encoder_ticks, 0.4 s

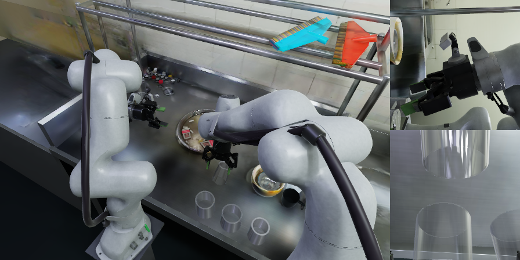R joints 44 19 2 -117 9 123 32, 350 97 121, -25 -6 -97, 14 -99 2, 87. L joints 32 35 16 -113 -63 61 67, 441 417 225, 16 -99 6, -1 6 100, 87. Camera -274 -129 984, 64 35 -69, 48 -88 0
2550,2269,2067,716,2153,3445,2418,87,2410,2448,2227,760,1328,2747,2810,87

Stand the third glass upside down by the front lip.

2500,2387,2062,906,2175,3321,2366,88,2410,2448,2227,760,1328,2747,2810,88
